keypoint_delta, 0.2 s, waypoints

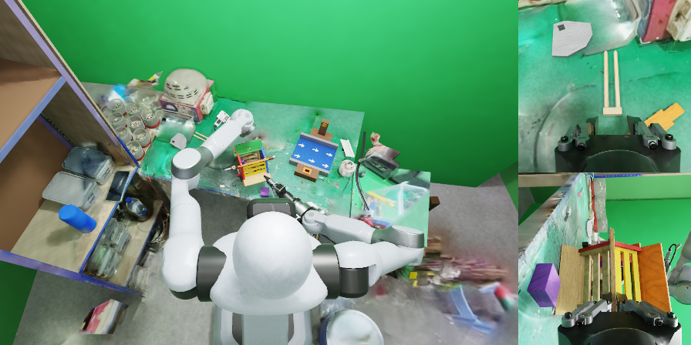R 35 1151 603, -69 0 73, 1 -100 1, 6. L -198 1200 831, -45 85 26, 49 0 87, 42. Camera 1247, 1 88 48, 100 -1 0

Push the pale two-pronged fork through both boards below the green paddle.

R517499513486492487486504486 L500500500503500504498500496
